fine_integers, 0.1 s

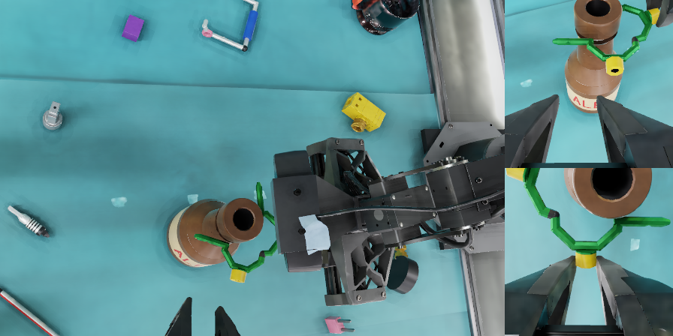R -67 -70 160, -1 19 -98, 100 1 -1, 13. L -139 38 172, 81 -30 -50, -35 -94 0, 27. Camera -114 199 696, 19 -38 -90, -9 -92 37
-6675,-6963,16043,-21057,-21274,-1985,1257,-13893,3799,17195,25395,-4545,14674,2656

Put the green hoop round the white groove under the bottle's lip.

-6164,-6749,15404,-21331,-21247,-1890,0,-13902,3788,17210,25394,-4540,14668,2568
